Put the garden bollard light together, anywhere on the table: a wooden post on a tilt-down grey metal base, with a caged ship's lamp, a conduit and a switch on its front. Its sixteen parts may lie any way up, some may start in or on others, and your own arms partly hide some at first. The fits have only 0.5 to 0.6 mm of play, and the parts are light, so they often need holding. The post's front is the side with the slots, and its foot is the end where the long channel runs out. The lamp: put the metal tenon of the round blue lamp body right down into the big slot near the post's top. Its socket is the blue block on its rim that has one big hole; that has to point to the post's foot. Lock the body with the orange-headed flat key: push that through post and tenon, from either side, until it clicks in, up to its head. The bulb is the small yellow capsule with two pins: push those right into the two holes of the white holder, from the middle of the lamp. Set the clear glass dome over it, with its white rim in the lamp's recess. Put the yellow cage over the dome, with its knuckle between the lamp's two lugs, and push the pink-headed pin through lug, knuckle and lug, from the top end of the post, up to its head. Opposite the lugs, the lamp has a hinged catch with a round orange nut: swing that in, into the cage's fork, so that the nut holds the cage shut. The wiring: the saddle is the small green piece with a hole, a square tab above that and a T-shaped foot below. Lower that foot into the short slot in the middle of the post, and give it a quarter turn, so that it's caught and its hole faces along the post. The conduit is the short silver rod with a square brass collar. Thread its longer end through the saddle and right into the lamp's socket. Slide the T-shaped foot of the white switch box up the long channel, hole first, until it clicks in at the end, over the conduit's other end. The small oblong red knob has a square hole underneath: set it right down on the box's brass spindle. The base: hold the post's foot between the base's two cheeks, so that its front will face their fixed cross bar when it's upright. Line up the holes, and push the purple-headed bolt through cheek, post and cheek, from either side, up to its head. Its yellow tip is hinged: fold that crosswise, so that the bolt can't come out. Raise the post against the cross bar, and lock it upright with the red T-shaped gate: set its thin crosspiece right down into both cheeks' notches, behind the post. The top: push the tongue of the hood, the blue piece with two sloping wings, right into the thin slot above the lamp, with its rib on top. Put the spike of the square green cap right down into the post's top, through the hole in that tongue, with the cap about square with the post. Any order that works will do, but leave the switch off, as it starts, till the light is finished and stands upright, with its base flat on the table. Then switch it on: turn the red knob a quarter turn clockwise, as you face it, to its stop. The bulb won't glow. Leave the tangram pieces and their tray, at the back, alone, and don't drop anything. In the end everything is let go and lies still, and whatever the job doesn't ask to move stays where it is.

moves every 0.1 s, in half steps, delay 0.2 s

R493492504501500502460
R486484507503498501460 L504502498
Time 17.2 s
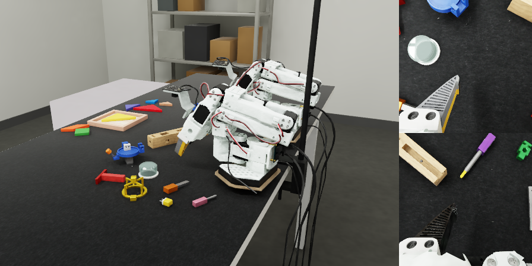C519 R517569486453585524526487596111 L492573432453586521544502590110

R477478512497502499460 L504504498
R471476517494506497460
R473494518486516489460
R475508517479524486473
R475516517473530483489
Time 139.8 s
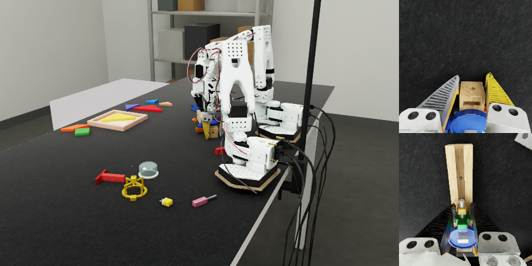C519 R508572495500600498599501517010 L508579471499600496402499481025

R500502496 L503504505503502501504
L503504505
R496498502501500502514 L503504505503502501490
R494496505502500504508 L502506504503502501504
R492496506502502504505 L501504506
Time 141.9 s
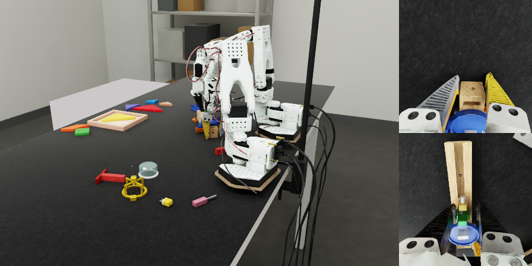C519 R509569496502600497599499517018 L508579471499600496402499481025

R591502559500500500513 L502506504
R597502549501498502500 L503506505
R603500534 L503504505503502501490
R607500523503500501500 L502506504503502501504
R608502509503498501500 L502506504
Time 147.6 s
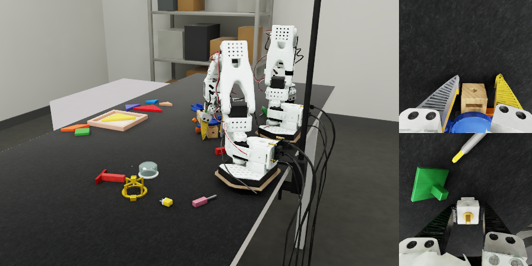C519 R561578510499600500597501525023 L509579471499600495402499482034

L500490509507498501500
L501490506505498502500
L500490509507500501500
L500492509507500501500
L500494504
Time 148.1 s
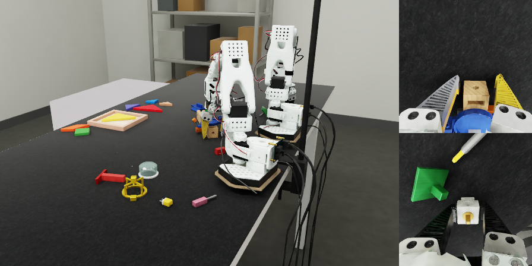C519 R561578510499600500597501525023 L509578472499600498402499482034

L499496503
hold
hold
hold
R497478504498496501490 L500478500
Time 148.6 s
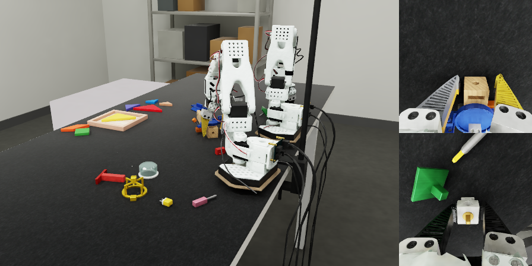C519 R561578510499600500597501525023 L509578473499600499402499482034

R496458509498492501490 L502458499
R493442535500476500506 L504468495516500501500
R492436558502462499500 L507484487529502503500
R470454563504436500500 L505510493530502502505
R450472560504414500500 L504524500528500501505
R435484549504408498500 L503532501512500501500
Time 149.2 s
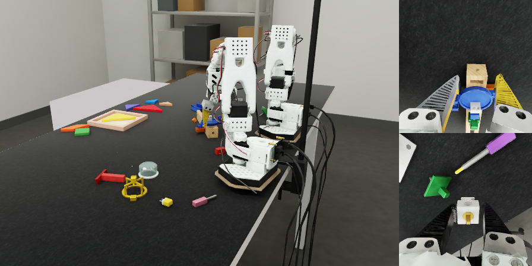C519 R560565520499600501586500551023 L510572473497598520402500483036

R431490540505410497500 L500534504
R425496530505410497500 L493530499
R424496524507410496500 L486520491494500501500
R421498516505408497500 L487512489494500501479
R418498511505408497500 L488510490496500500479
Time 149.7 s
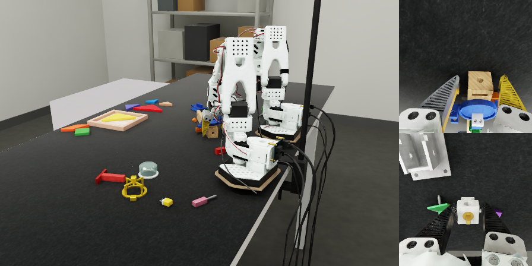C519 R543563531499600507519494598023 L510578474496596526402501482038

R416502503504408495500 L500510491493502499486
R417504496504410495500 L511514486490502498494
R417506487502410495500 L510512488490502498494
R417506480501410493500 L503510489491502500494
R421510469499408494500 L503510489493502499504
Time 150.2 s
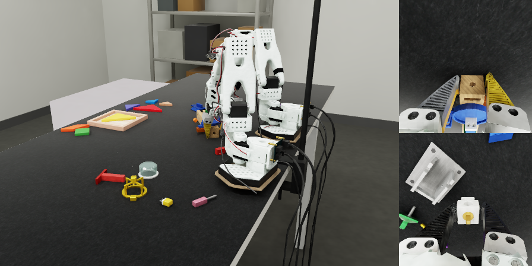C519 R522563532496599510439490579023 L509578473495597525402500481025

R425516460496408493500 L503510489493502499500
R431520450494410492500 L503510489491504500500
R437524445491410491500 L503512489491502500500
R452528446494426492500 L503510489493502499500
R463530451495444496500 L503508492493502499500
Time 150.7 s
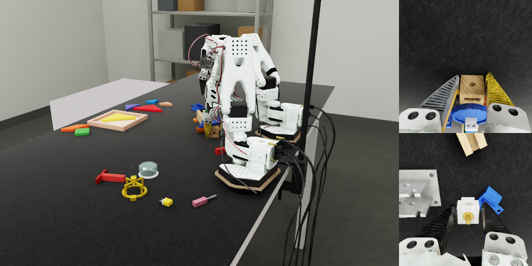C519 R504568522497600503400497507023 L509578473495597525402500481025

R483526464495472496500 L503508492493502499500
R495518478499496498500 L502508495
R499508489 L502506495
R498498492 L503506496
R495496496 L502506495
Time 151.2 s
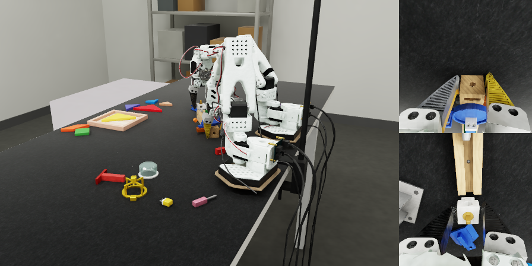C519 R501574515500600499402499483023 L509578473495597525402500481025

R497496495 L502506495
R497498495 L502506495
R496498497 L502506495
R498498496 L502506495
L502506495
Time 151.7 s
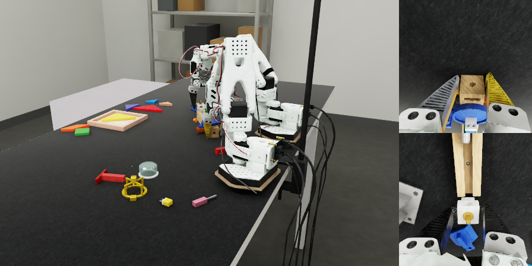C519 R500574515499600499402499482023 L509578473495597525402500481025

L502506495
L502506495
L503506496
R501500497496496497500 L502506495
R503498496493492495500 L503506496
R499498498496496497500 L503506496
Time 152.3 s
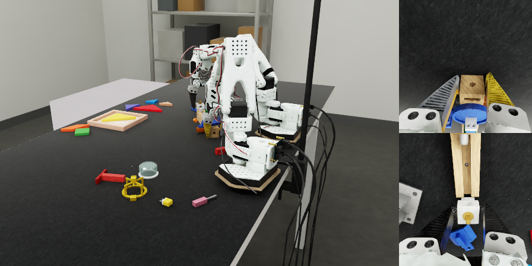C519 R500573514499600499402499482023 L509578473495597525402500481025

L502506495
L502506495
R501502497 L502506495
R502506495 L503506496
R504510491495500496500 L503504496
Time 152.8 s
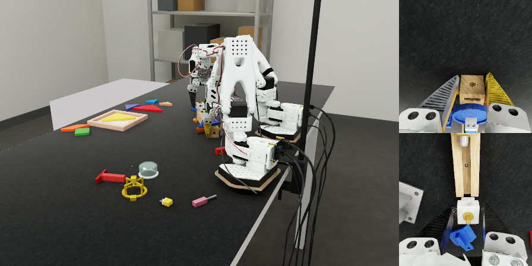C519 R500573514501600497402501482023 L509578473495597525402500481025

R504506491 L502506495
R503504489 L503506496
R504506487 L502506495
R503508485496496497500 L502506495
R504506482 L502506495
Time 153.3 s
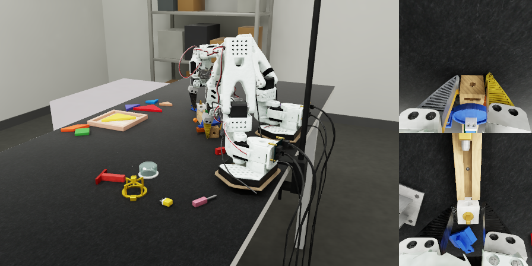C519 R500573513500600498402500481023 L509578473495597525402500481025

R507508478 L502506495
R506508486 L502506495
R504506491 L503506496
R505508493 L500506496
R503508494 L501504497
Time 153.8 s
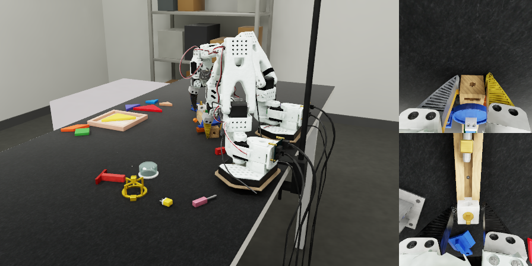C519 R501573511501600498402500479023 L509578473495597525402500481025

R503508492 L503504496
R503506492 L501504497
R503506494 L501504497
R503506494 L501506497
R503506496 L501504497
R503504496 L500506496
R501504497 L501504497
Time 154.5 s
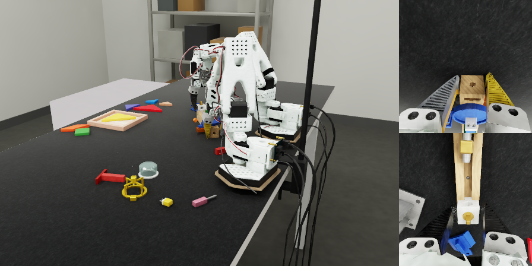C519 R501573511501600498402500479023 L509578473495597525402500481025

R501504497 L501504497
R501504497 L501506497
R501504497 L501504497
L500504496
L503504496
R500498500500500500514 L501504497
R501492502501500502509 L501506497
R501488511505500504505 L501504497
R503486519508500507500 L501504497
R500486527505500506500 L501504497
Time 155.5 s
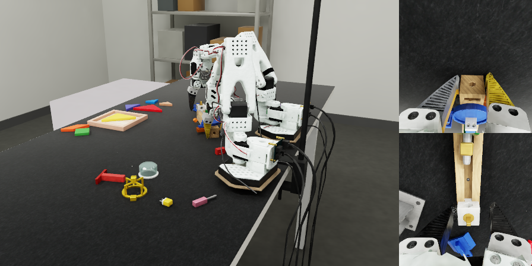C519 R501574510501600497402501479033 L509578473495597525402500481025

R500486531 L503506496497500499490
R491478543508502507500 L501504497497500499504
R493476547508504507500 L501504497
R495480539509504509500 L501506497
R499480528510504511500 L501506497
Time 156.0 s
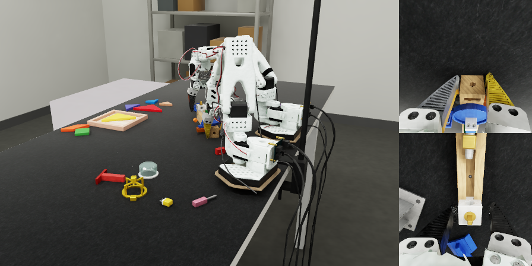C519 R501575512505600494402503478033 L509578473495597525402500481025

R499478521509502509500 L501504497
R499478521509502509500 L502506495
R499478523510504511500 L501504497
R498478522510502511500 L501504497
R497482515508502507500 L501504497
R498488510505502504500 L501504497
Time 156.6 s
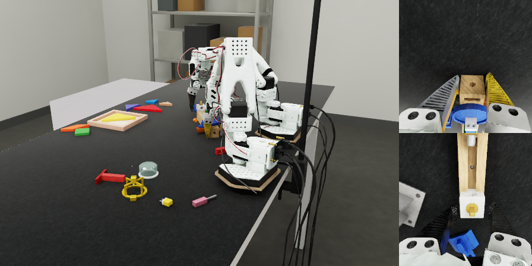C519 R501574515504600494402502479033 L509578473495597525402500481025

R499494507 L501504497
R500496504 L501504497
L501504497
L501506497
L501504497
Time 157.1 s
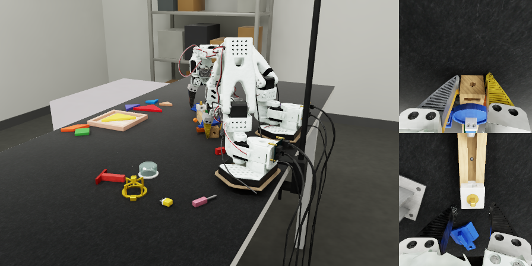C519 R501573516502600497402501480033 L509578473495597525402500481025

L501504497
R495500498500500500476 L501504497
R488500495500500500476 L501504497
R488502490499502498486 L501506497
R487506489 L501506497
R484506486 L501504497
R486504487 L503504496
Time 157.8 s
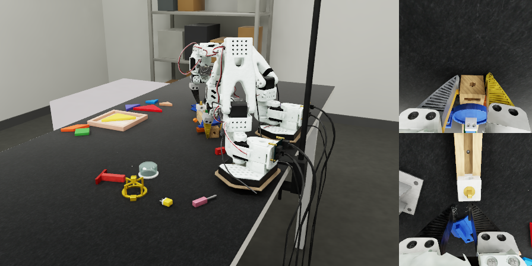C519 R499571517499600499402499481008 L509578473495597525402500481025

R494504485 L501504497
R498504479500500500500 L501506497
R500504478496500497500 L501504497
R501502477491500491500 L501504497
R502508478490500489500 L501504497
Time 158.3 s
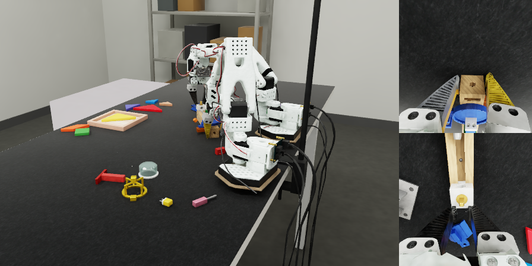C519 R498572515499600499402499481008 L509578473495597525402500481025

R500506478491498491500 L501504497
R501506477490500489500 L501506497
R501504479493500490500 L501506497
R502506478494498492500 L500504496
R502508478493498490500 L503504496
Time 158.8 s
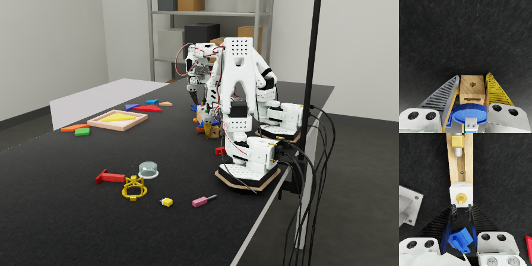C519 R499571511505600494402504481008 L509578473495597525402500481025

R503508476493500490500 L501504497
R501508477494500492500 L501506497
R501506477495498494500 L501506497
R500506478495496494500 L501504497
R502508474495496494500 L503504496
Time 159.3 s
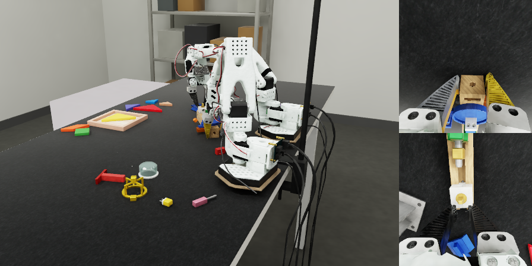C519 R500572509508599491402506482008 L509578473495597525402500481025

R502508470496496493500 L501506497
R500506470496496493500 L501506497
R501504479 L501504497
R501504477 L503504496
R501506477 L501506497
